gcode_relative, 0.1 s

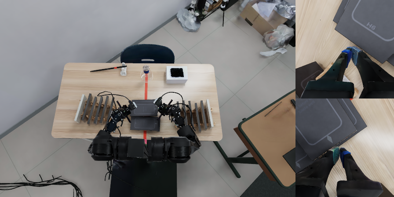R 291 -100 57, 31 40 -86, 81 -58 2, 0. L 285 117 57, 46 -20 -87, -79 -54 -29, 0. Camera -37 -37 1210, 33 1 -94, 1 -100 -1

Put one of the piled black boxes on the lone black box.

T1 G91 G1 X13.0 Y-3.6 Z-1.6 A-0.5 B0.2 C0.3 S0.0
T2 G91 G1 X10.1 Y-3.0 Z-1.5 A-0.4 B0.0 C0.6 S0.0
